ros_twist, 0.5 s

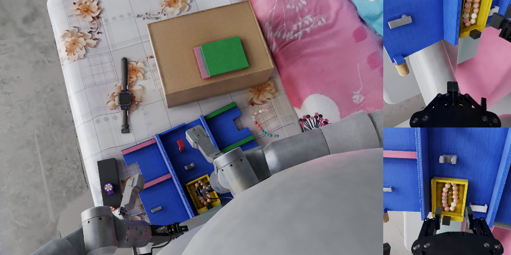R 209 -21 80, 5 17 -98, 17 -97 -16, 40. L 120 86 102, -21 -54 -82, 9 -84 53, 0. Camera 130 51 1026, 25 -8 -96, -31 -95 0

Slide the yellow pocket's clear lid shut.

right_twist: {linear: {x: 0.198, y: -0.106, z: 0.002}, angular: {x: -0.20, y: -0.16, z: -0.11}}
right_gripper: {position: 0.028}
left_twist: {linear: {x: 0.012, y: -0.105, z: -0.027}, angular: {x: 0.00, y: 0.00, z: 0.00}}
left_gripper: {position: 0.000}
